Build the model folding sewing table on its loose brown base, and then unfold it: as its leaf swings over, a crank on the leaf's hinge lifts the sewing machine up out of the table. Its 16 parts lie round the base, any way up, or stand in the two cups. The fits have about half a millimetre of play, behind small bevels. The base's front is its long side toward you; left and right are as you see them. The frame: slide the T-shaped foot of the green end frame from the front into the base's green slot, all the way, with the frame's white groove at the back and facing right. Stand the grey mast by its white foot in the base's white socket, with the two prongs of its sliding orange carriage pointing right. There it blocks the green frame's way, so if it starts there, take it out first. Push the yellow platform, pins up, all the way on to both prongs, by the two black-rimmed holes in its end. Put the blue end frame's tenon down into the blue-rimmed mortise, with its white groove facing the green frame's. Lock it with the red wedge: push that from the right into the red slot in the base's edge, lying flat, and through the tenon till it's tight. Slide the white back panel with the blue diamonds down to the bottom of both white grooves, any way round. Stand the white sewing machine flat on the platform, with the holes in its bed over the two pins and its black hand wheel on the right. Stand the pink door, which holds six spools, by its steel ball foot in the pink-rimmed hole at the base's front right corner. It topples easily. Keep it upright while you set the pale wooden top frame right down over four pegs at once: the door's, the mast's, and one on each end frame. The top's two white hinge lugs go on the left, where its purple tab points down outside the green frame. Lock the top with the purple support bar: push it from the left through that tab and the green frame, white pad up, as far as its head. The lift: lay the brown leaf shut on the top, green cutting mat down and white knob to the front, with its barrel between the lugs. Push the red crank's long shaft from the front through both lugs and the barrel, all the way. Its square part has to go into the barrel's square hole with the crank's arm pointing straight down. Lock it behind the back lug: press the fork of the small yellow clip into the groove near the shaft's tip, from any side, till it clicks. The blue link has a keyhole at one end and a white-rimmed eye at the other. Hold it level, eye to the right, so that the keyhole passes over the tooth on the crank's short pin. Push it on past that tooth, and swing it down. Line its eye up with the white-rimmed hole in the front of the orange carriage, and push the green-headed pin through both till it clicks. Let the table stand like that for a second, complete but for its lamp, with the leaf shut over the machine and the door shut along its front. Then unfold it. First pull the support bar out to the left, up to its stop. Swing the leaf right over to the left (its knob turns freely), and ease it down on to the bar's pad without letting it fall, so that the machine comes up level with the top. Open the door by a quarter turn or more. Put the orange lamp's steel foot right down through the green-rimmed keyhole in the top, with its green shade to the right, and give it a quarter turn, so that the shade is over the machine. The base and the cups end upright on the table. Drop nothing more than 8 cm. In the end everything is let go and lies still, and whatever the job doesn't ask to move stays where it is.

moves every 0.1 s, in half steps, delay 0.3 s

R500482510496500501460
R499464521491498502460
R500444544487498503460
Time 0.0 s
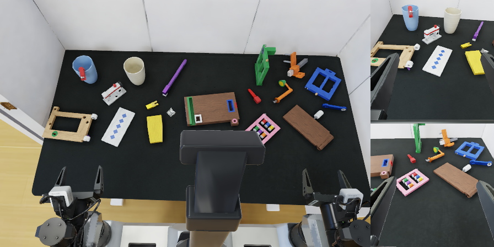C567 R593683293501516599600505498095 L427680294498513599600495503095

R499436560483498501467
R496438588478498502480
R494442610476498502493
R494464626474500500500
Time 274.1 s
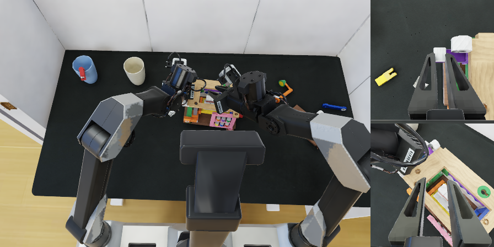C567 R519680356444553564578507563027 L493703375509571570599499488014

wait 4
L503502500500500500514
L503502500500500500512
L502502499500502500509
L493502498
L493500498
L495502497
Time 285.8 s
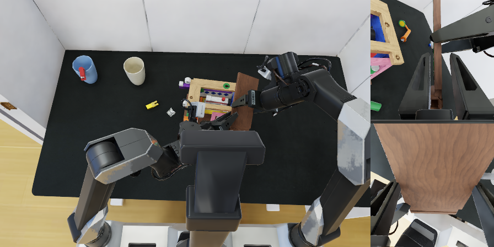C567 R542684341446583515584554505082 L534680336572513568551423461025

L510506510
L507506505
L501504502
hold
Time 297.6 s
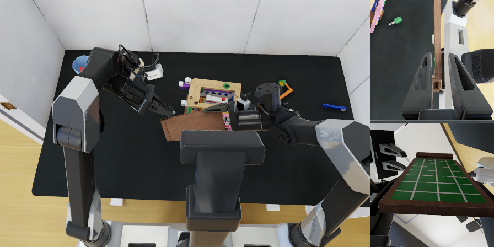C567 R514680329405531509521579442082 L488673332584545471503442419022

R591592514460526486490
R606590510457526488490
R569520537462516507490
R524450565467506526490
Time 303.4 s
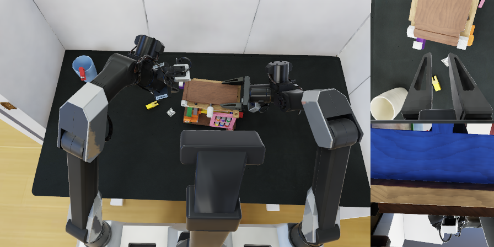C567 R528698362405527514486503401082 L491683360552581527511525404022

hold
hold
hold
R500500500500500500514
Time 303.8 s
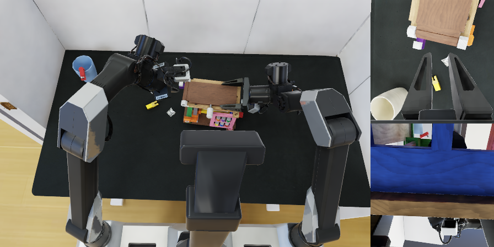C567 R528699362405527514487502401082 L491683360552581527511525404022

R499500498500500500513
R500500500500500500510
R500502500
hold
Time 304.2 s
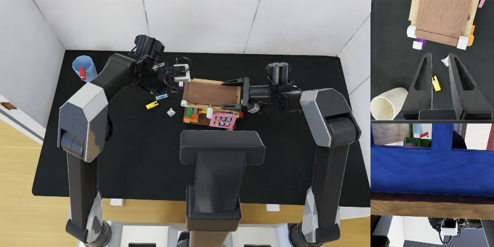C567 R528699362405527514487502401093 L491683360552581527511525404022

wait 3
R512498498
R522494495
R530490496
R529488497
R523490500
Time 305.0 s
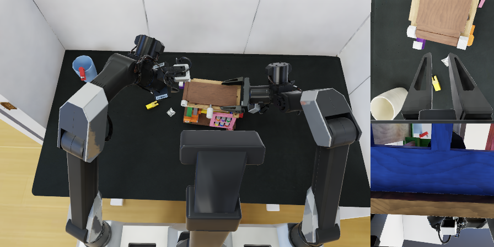C567 R530698361405527513487502401093 L491683360552581527511525404022

R518494501
R513496500
R513494500
R513492500
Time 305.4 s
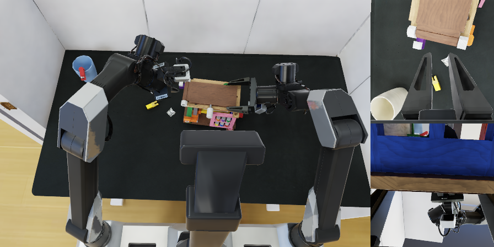C567 R534697360405527513487502401093 L491683360552581527511525404022

R516492500
R516492500
R510496500
R504496502
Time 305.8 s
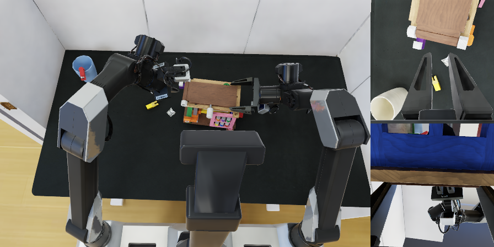C567 R537697360405527513487502401093 L491683360552581527511525404022

hold
hold
L485508517502488499509
L470516532500478497509
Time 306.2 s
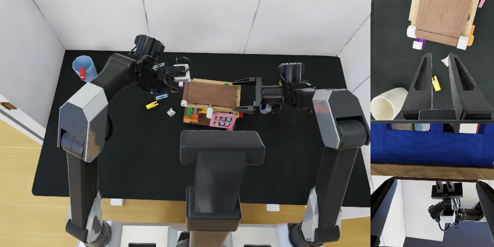C567 R537696360405528513487502401093 L491683360552581527511525404022

L448528547499466496505
L436534557499458496500
L415542563501450494500
L402544566502444493500
L386544556502440490500
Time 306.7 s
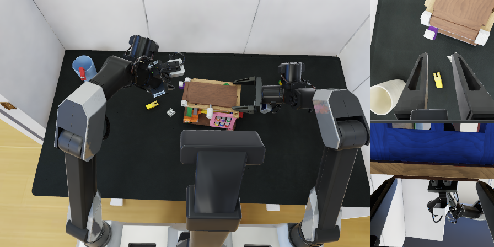C567 R537696360405527513487502401093 L481689371546579540536524410030

L384540547504440489500
L376536534506442488500
L374530525507442487500
L368526512507440487500
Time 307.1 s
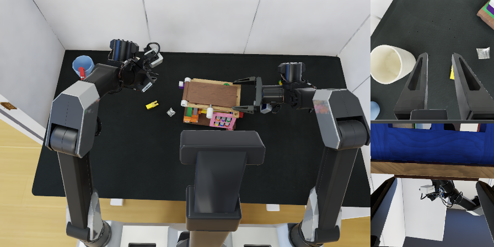C567 R537696360405527513487502401093 L460697382531575558571522433030

L368522502510442487500
L368518489513442484500
L367514479513442484500
L376510471514446486500
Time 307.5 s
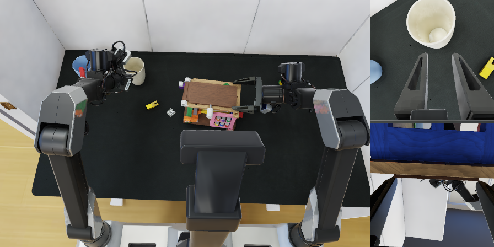C567 R537696360405527513487502401093 L435702385512569572594515470030

L386506471516450487500
L407512477514460489500
L423514485512468490500
L449518500508480494500
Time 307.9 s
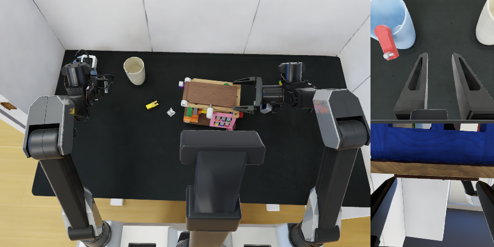C567 R537696360405527513487502401093 L414704381493562578600506504030

L468524511503488497500
L483516511
L492506506
L495500504
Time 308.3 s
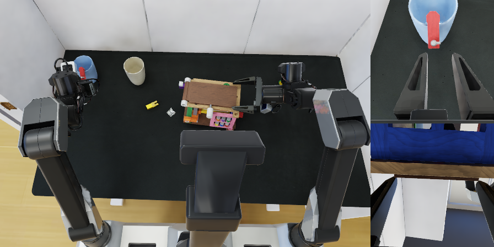C567 R537696360405527513487502401093 L403707380483557580598501520030

L497498503
L497496503
L498496501
L498498501
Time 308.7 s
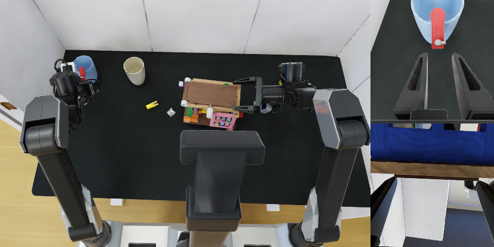C567 R537696360405527513487502401093 L402708381483557580598501520030

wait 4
L496510514500502500500
L493516526
L493520523499504498500
L498522520
L497522515
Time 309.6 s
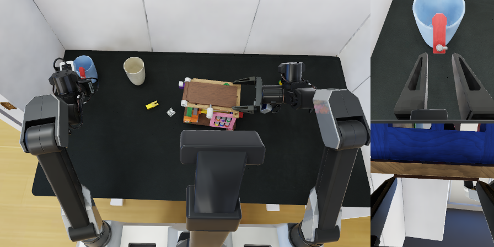C567 R537696360405527513487502401093 L401708385483556581598500520030

L500520513
L502518512
L502514509
L500514510
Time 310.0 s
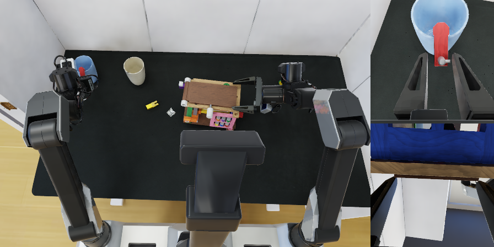C567 R537696360405527513487502401093 L400711387484556581598500520030

L500514510
L500512510
L501510504
L503506500
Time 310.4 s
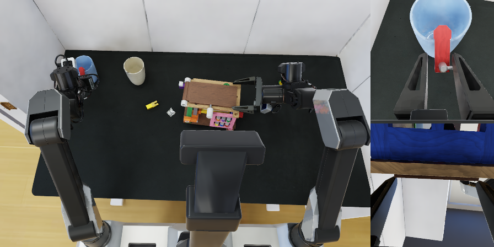C567 R537696360405527513487502401093 L400712390484556581598500520030

L504506499
L504504499
L504504499
L504504499
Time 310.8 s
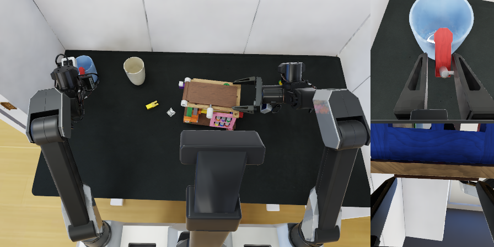C567 R537696360405527513487502401093 L400713390484557581598500520030

L503504500
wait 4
L500500500498500501469
L500500500498500501469
L500498500500500500484
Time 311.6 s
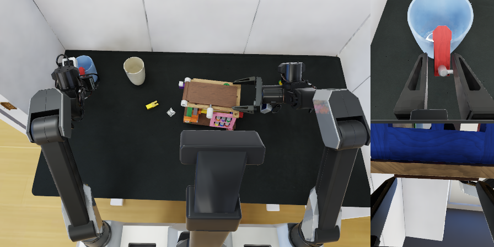C567 R537696360405527513487502401093 L400713390484557581598500519030

L500498500500500500484
L500498500500498500484
hold
hold
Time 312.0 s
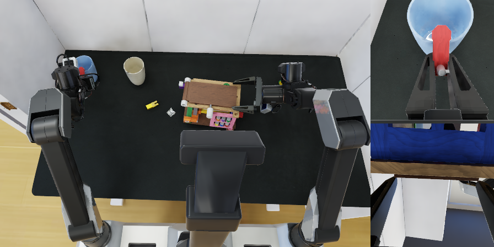C567 R537696360405527513487502401093 L400714390484557580598500519016

hold
hold
R489496499512496496460 L499484498
R477494500524494491460 L497466500
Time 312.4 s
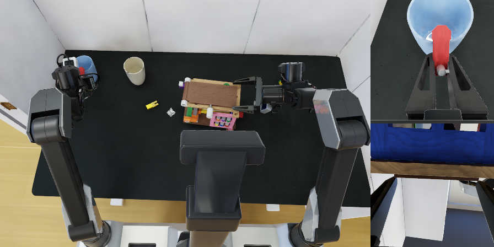C567 R537696360405527513487502401093 L400714390484557580598501520016

R463470505538490493460 L496438501
R451452506548486492464 L497418503
R444420510560484495477 L498404504506500501490
R438398506564484497491 L497400505506500501490
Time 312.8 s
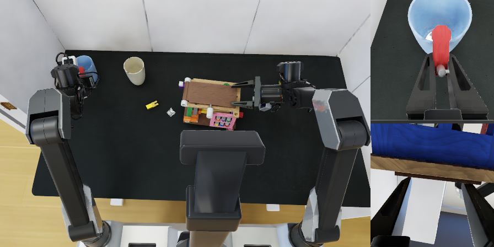C567 R533693361406530514492522403040 L400708390484560579598500520016

R438382496567484500500 L495398504507500502490
R439374488568482502500 L497400503507500502490
R443374477568482502500 L533416496507508492490
R446376469567482500500 L568432492509518482490
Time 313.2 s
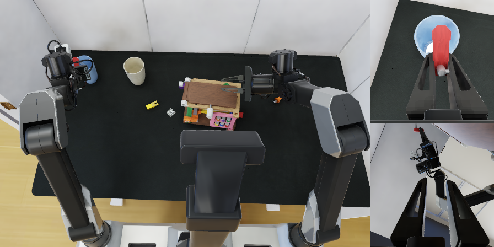C567 R523677362405526516502559419025 L400694390484559579598500520016

R453388458566482498500 L603458481507526474490
R459400453566482498500 L622476473508530468490
R464424449563482493500 L628492461504532466490
R467442447562484488500 L627498454504532466490
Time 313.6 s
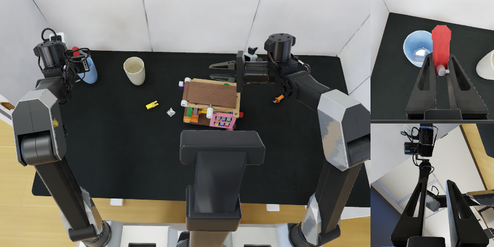C567 R512652356403519515512592464025 L415681388504556583599484506016

R471466449561484484500 L622494445502532468490
R475482450562482481500 L619496434499534467490
R478506456558482476500 L610490426499534467490
R477520459555484473500 L607488419498534468490
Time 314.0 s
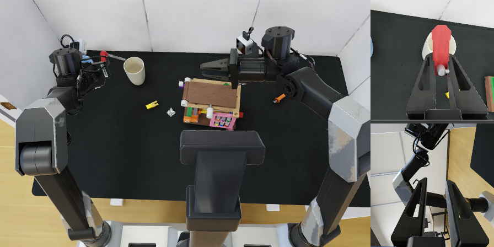C567 R507643346403523513524596513025 L441681378536551578590460484016

R480534462553482470500 L600484411493534469490
R482542465552480469500 L597480406493536469490
R486548473550482467500 L581478406493534472490
R486552476552480466500 L571480407493532475490
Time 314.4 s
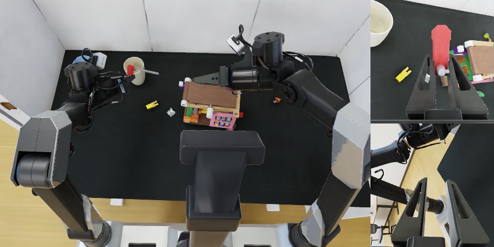C567 R503647340407535514537578550025 L460680364562543566575441468016

R485554479551478464500 L556482419494526479490
R485554481549478465500 L543484429495522484490
R483552488549480465500 L528488446496516488490
R481550492551482464500 L521490460498512491490
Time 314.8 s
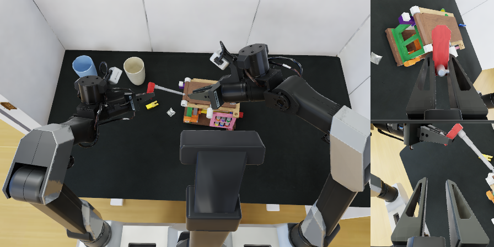C567 R501657336417552520543535583025 L476676345583533545552426458016

R476540499552484469500 L511494478499506496490
R473534501549484471500 L504496492
R471526505541488477500 L499498498
R469522510535494482500
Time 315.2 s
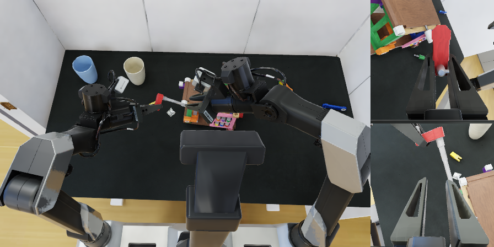C567 R499665337429561534535490593025 L480675339587529539545422456016

R470518514524498488500
R469518512515498493500
R479512509507498497500
R488504502
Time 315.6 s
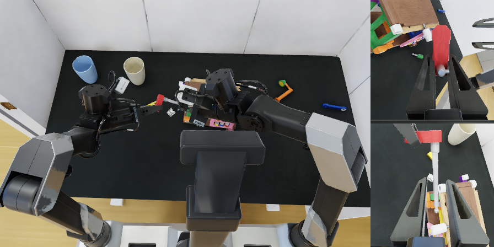C567 R494669339434561544529467590025 L480674339587529539545422456016

R496498501
R497496500
hold
hold
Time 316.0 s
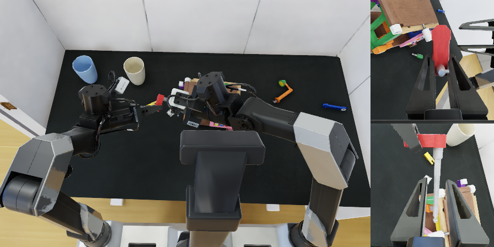C567 R492671340435561545528464589025 L480674338588529539545422456016

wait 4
R490512510499500498500
R483520517496498495500
R483524517496498495500
R486524514
R490518513
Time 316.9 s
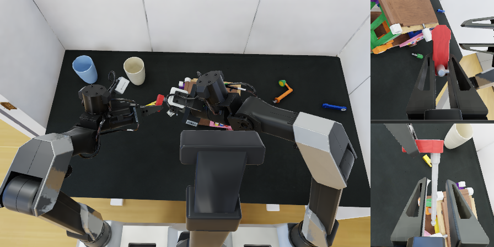C567 R489671341435561545527463589025 L480674338588529538545422456016

R490514510
R490514510
R492510509
R492510509
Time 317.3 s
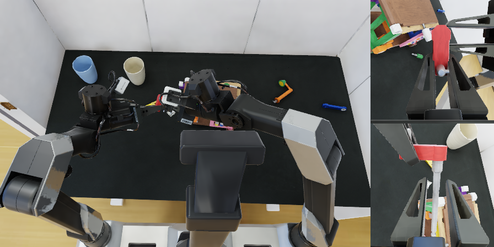C567 R487675343436563544526464590024 L480674338588529538545422456016

R492510509
R492510509
R495508507
R500504503
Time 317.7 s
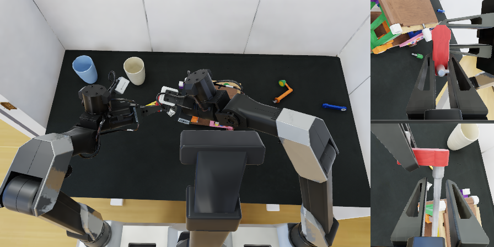C567 R485676344436563544526464589024 L480674338588529538545422456016

R503502503
hold
R503502503
hold
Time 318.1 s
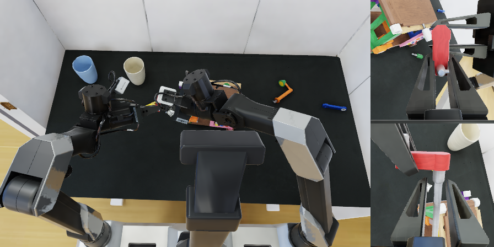C567 R485677345436563544526464589024 L480674338588529538545422456016

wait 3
R500500500500500500476
R500500500500500500476
R500500500500500500490
R500500500500500500493
R500500500500500500493
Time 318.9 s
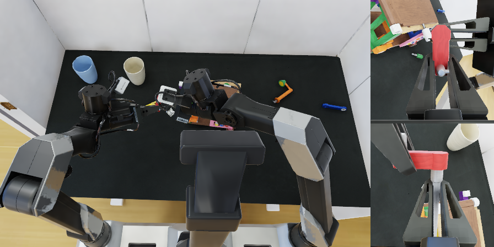C567 R485677345435562544526464590008 L480674338588529539545422456016

R500500500500500500493
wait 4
L500500500500500500514
L500500500500500500514
L500500500500500500511
hold
hold
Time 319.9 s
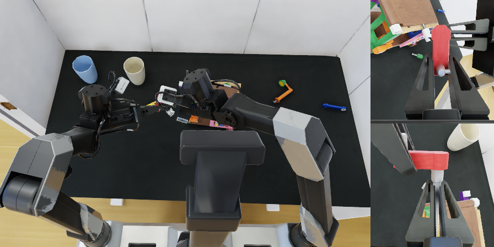C567 R485677345435562544526464590008 L480674338588529538545422456028

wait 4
L485496494
L474492490
L471492490
L475492492
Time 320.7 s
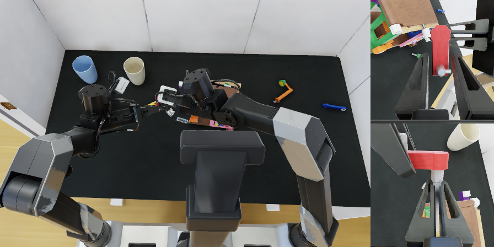C567 R485677345435562544526464590008 L479674338588529538544422456029

L485496494
L487496497
L488496494
L485496494
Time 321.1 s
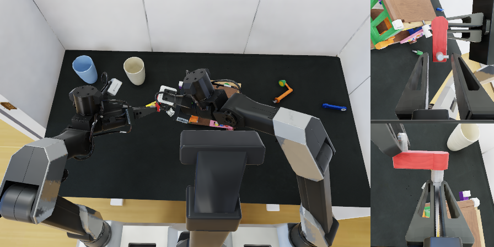C567 R485677345435562544526464590008 L475673336588529538545422456029

L483494495
L485494497
L489494499
L496494501
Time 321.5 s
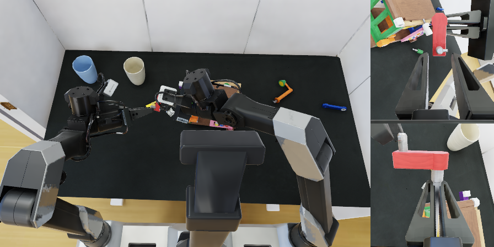C567 R485677345435562544526464590008 L472672335588529538545422456029

L498496501
hold
hold
R494512492503490500493 L508502504495498504500
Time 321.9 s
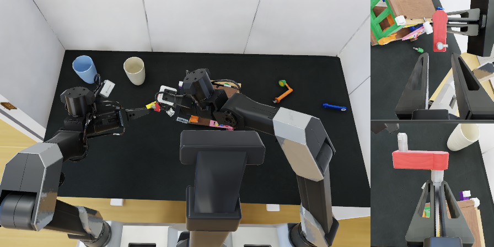C567 R485677345435562544526464590008 L471672334588529538545422456029

R489524483506480501493 L517504505488498507500
R492546468508470494493 L527500501483500511500
R497558458510462490493 L531498500480500516500
R490550456519458498493 L535492490476502522500
R486536460526456507493 L536488481473502524500
